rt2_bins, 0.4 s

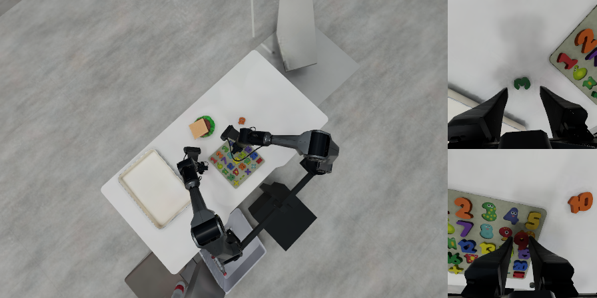R 334 -74 44, 1 0 -100, 17 -99 0, 27. L 398 183 41, 0 0 -100, -73 -69 -1, 60. Camera 290 79 943, 9 -8 -99, -66 -75 0

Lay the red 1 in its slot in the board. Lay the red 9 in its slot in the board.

0 127 143 126 127 127 102 196 130 129 128 128 128 130 100
